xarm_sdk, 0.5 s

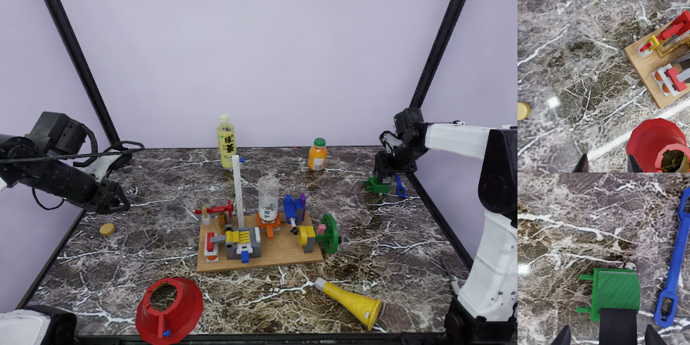R 473 -401 96, 48 0 -88, 1 -100 0, 55. L 237 310 213, 39 -28 -88, -42 -90 11, 30. Camera -171 -6 653, 76 1 -65, 0 -100 -1
right.set_servo_cartesian([472.7, -400.9, 96.2, 179.9, -28.4, 0.4])
right.set_gripper_position(486)
left.set_servo_cartesian([236.9, 309.9, 212.9, 173.1, -28.0, -21.7])
left.set_gripper_position(265)

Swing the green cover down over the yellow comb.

right.set_servo_cartesian([482.9, -406.8, 98.8, 179.9, -30.1, -0.6])
right.set_gripper_position(492)
left.set_servo_cartesian([238.0, 330.9, 223.0, 173.9, -27.6, -15.0])
left.set_gripper_position(269)
